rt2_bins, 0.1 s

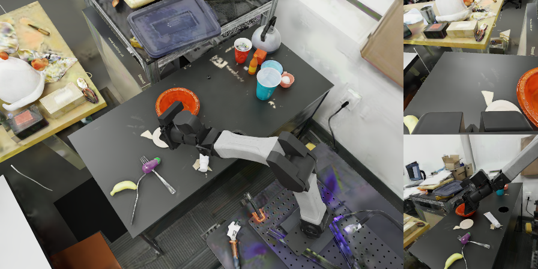R 542 199 135, 82 33 -47, 27 -94 -18, 0. Camera 100 398 1071, 35 -30 -89, -64 -77 1

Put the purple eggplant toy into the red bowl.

0 128 129 127 126 129 134 246
